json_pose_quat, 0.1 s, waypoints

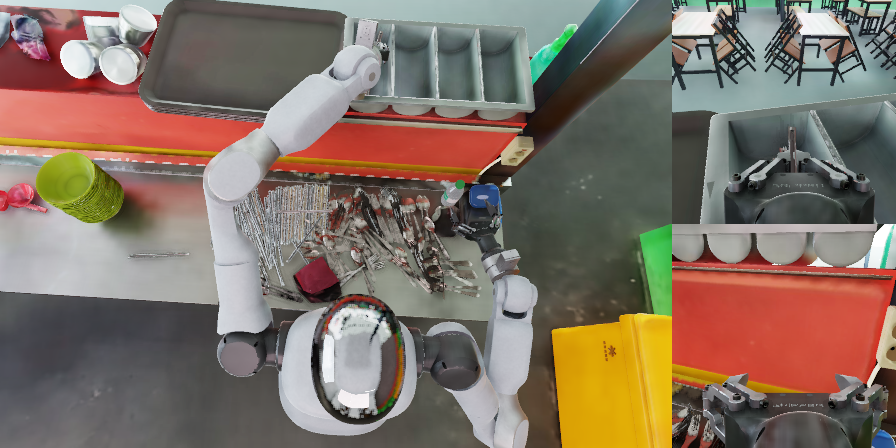R 425 -339 280, 93 26 -25, 28 -96 3, 102. L 803 -45 475, 79 -21 -57, -23 -97 4, 8. Camera 15 37 1315, 30 1 -95, 5 -100 1
{"right": {"position": [0.425, -0.339, 0.280], "rotation": [0.075, -0.781, -0.119, -0.609], "gripper": 0.102}, "left": {"position": [0.803, -0.045, 0.475], "rotation": [0.073, 0.882, -0.093, 0.457], "gripper": 0.008}}

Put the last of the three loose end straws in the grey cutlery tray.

{"left": {"position": [0.803, -0.044, 0.475], "rotation": [0.073, 0.880, -0.092, 0.460], "gripper": 0.025}}
